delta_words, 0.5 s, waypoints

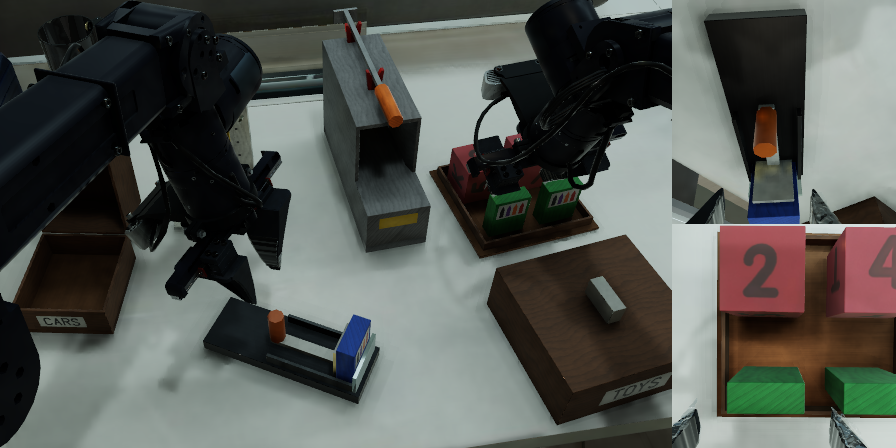R 199 511 541, -12 91 39, 95 0 30, 59. L -70 497 396, 27 96 -9, 42 -3 91, 40. Camera 602, 0 73 68, 100 0 0

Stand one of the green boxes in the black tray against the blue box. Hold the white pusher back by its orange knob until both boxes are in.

R open 1 L right 3 down 22 near 5 tipnear 3 ccw 3 tipright 1 open 1
